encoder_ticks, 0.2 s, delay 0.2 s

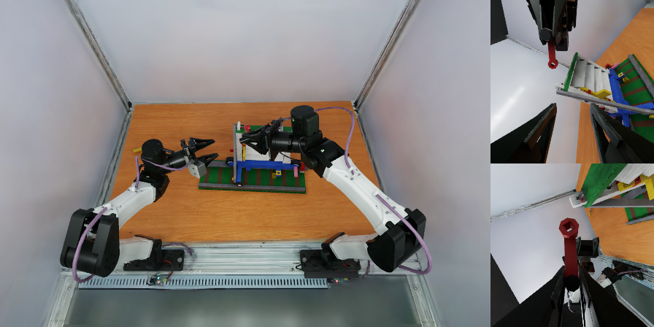R joints 31 74 70 -18 -36 95, 283 -17 338, 32 90 -30, -40 -16 -90, 16. L joints -13 71 32 37 53 66, 301 98 259, 40 -91 -3, -42 -16 -89, 48. Camera -173 -9 944, 52 0 -85, 0 -100 0
2402,2886,2839,1844,1633,3126,16,1901,2857,2415,2464,2653,2800,48

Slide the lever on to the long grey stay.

2480,2922,2737,2029,1664,3201,0,1900,2849,2400,2465,2647,2805,48
